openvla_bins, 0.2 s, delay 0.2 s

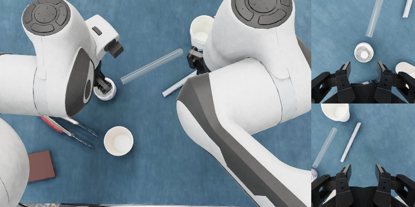R 127 -56 673, 2 18 98, 88 47 -10, 46. L -150 -63 759, 2 20 98, 70 70 -15, 51. Camera 866, -2 -19 -98

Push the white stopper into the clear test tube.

122 126 130 128 126 119 139 128 129 133 128 128 128 153
